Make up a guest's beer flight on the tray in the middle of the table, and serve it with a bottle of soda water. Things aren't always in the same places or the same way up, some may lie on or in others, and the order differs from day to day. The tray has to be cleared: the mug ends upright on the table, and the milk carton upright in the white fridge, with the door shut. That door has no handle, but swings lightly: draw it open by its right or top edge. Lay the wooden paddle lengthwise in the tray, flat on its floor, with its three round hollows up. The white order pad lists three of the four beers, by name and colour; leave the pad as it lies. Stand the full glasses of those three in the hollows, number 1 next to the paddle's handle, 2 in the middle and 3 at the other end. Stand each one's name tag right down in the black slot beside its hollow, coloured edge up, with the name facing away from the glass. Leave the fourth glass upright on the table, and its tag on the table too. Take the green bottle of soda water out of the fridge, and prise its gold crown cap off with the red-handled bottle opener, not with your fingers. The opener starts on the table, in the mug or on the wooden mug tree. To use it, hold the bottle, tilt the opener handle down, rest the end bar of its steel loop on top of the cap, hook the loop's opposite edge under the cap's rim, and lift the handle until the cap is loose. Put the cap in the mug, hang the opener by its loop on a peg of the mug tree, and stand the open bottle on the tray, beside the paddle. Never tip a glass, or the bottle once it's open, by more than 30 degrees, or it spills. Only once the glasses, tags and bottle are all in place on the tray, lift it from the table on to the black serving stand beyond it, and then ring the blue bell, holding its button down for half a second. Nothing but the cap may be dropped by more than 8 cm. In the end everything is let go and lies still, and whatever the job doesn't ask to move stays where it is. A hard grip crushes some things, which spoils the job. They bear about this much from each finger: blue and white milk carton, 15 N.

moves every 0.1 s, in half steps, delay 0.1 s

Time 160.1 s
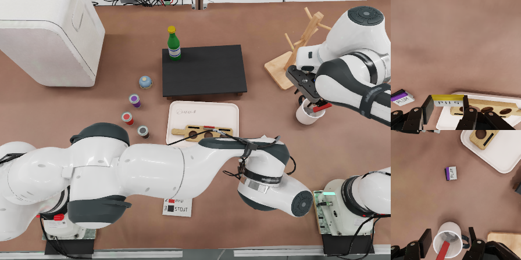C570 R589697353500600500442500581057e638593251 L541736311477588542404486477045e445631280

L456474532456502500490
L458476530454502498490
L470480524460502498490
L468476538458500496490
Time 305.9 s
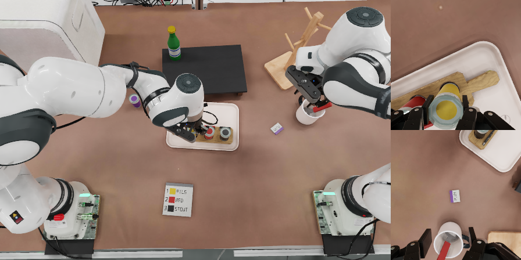C570 R588697353500600500443500582058e649592258 L493744342499600500412499548044e410602301

L502506500498500500490
L502508500e500506514
L502508500e500506516
L502510498498500500490
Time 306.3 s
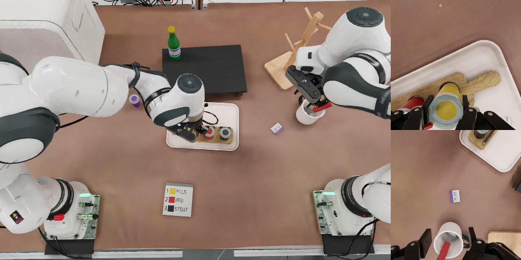C570 R588697353500600500443500582058e649592258 L493745342499600499412499548044e411603302

L502512498
L502508496
L502506496
L500504496
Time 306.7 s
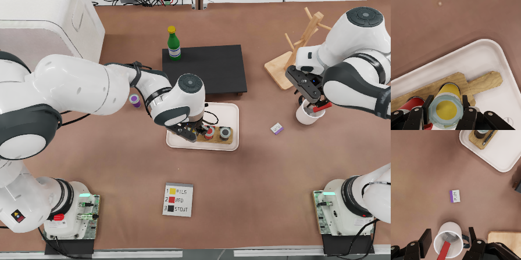C570 R588697353500600500443500582058e649592258 L493746342498600499412499548044e411604303

L500504496
L500504496
L500504496
L500504496
L500504496
L500504496
L500504496
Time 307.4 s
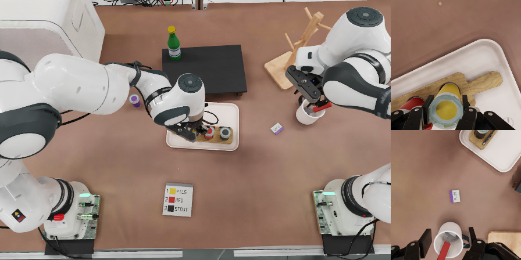C570 R588697353500600500443500582058e649592258 L493746342499600499412499548044e411604304

L500504496
L500504496498500500515
L500504496498500500515
L500504496498500500515
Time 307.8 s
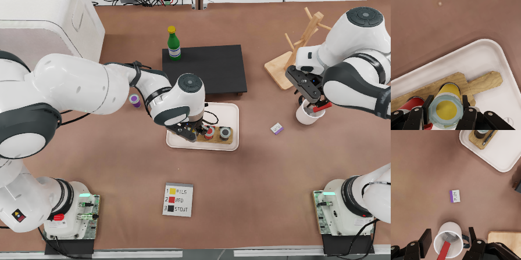C570 R588697353500600500443500582058e649592258 L493747342499600499412499548050e411604304

L502504496498500500508
L502496500
L504490502
L504488502
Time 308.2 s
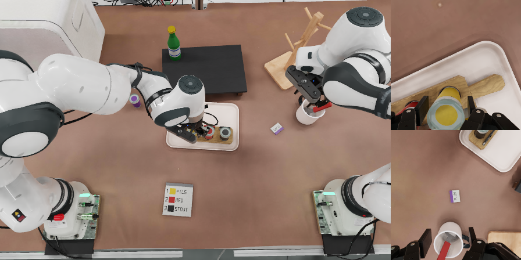C570 R588697353500600500443500582058e649592258 L493748342498600498412500548059e412605304

L502490502
L498492498
L496494498
L494496496
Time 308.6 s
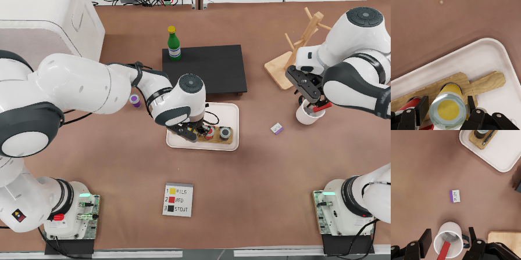C570 R588697353500600500443500582058e649592258 L494748342499600498412500548059e411604304

L494496496
L494496496
L494468496
L494442496
L492414508496490498522
L488398520494480494522
L482402536490468488520
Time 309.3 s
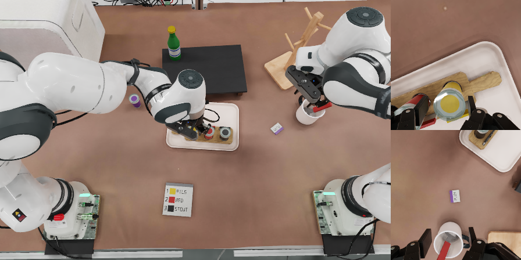C570 R588697353500600500443500582058e649592258 L494739343500600496410502543073e408602302

L476416546486460486508
L472432550484456484500
L472444548482456484500
L472450546482454484500
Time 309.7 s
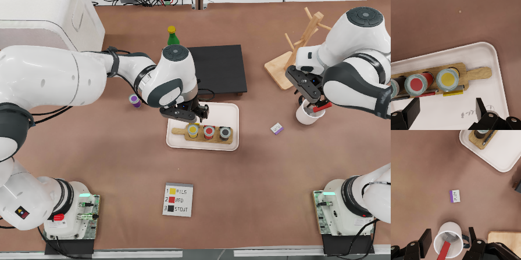C570 R588697353500600500443500582058e649592258 L491727349508599490403511524080e401598299

L474452546482454484500
L472454548484454486500
L472456550484452486500
L470460554484450486500
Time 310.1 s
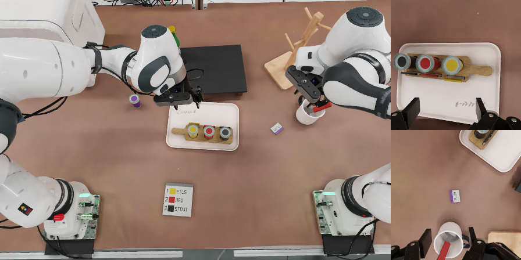C570 R588697353500600500443500582058e649592258 L488719358522596483402522496080e396596299

L469464556482448486500
L467470558482448486500
L465474560482448486500
L465480564482448486500
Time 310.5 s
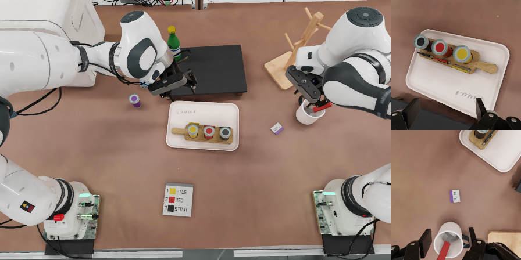C570 R588697353500600500443500582058e649592258 L485714366534592482408528473080e393595299

L465484564480448486500
L465490568480448486500
L465494570480448486500
L465500572480448488500
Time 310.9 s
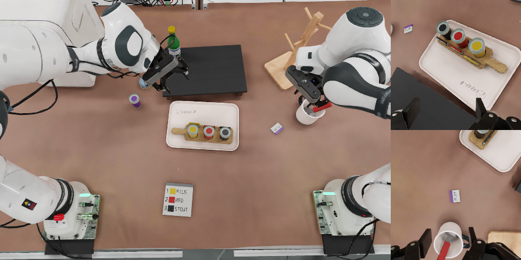C570 R588697353500600500443500582058e649592258 L480711377548586484423532445080e391595300

L465506574480448488500
L467510578480446488500
L469516582480446486500
L469520586480446486500
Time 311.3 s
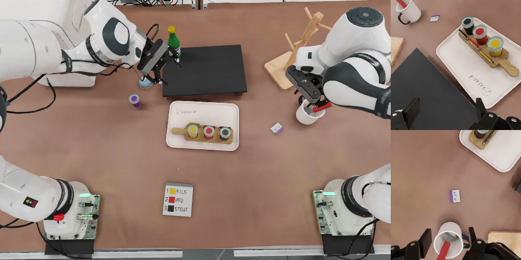C570 R588697353500600500443500582058e649592258 L475709387559580489442532424080e389595302

L469524586480446488500
L471528588480446488500
L473528590480448488500
L473530592480448486500
